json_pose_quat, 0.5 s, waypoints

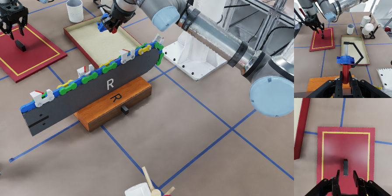R 640 -534 91, 2 1 -100, 100 9 2, 45. L 414 -106 280, -3 -50 -87, -100 6 0, 21. Camera 936 621 904, -47 -46 -75, -75 66 7
{"right": {"position": [0.640, -0.534, 0.091], "rotation": [0.003, 0.675, 0.738, 0.008], "gripper": 0.045}, "left": {"position": [0.414, -0.106, 0.280], "rotation": [0.189, 0.661, -0.704, 0.178], "gripper": 0.021}}

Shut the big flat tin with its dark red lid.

{"right": {"position": [0.640, -0.536, 0.088], "rotation": [-0.001, 0.671, 0.741, 0.000]}, "left": {"position": [0.514, 0.000, 0.316], "rotation": [-0.028, 0.548, -0.828, 0.118], "gripper": 0.000}}
